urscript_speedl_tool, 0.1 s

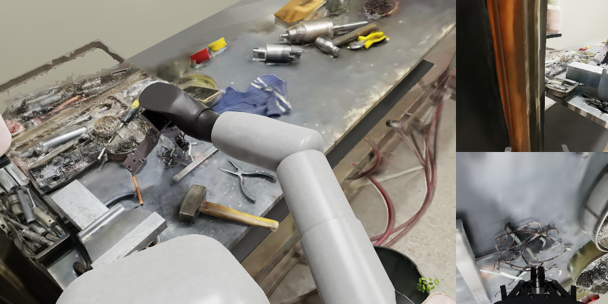R -151 761 726, -3 88 47, -74 -33 59, 2. L -529 664 67, -7 28 96, 100 -1 8, 71. Camera 795, -1 74 67, 100 1 0

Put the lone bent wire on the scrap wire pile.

speedl(in_tool([0.018, 0.006, 0.011, -0.02, 0.00, 0.07]), a=5) # right
rq_move(255) # right
speedl(in_tool([0.000, 0.000, 0.000, 0.00, 0.00, 0.00]), a=5) # left
rq_move(0) # left
